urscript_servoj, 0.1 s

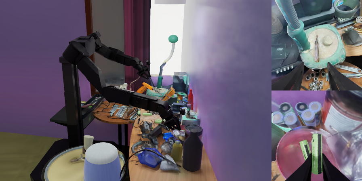R joints -51 19 9 -31 -20 -6 43, 673 -421 53, 60 -19 -78, -30 -95 0, 18. L joints 26 -60 -45 112 54 23 -46, 447 303 154, 68 -14 -71, -31 -94 -11, 44. Camera 570 -1825 810, -10 93 -34, 99 11 0
servoj([-0.8824, 0.3372, 0.1628, -0.5358, -0.3493, -0.0970, 0.7512]) # right
rq_move(210) # right
servoj([0.4599, -1.0485, -0.7837, 1.9601, 0.9456, 0.3985, -0.7978]) # left
rq_move(143) # left

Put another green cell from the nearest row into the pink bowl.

servoj([-0.8876, 0.3315, 0.1675, -0.5302, -0.3491, -0.0939, 0.7464]) # right
rq_move(171) # right
rq_move(139) # left
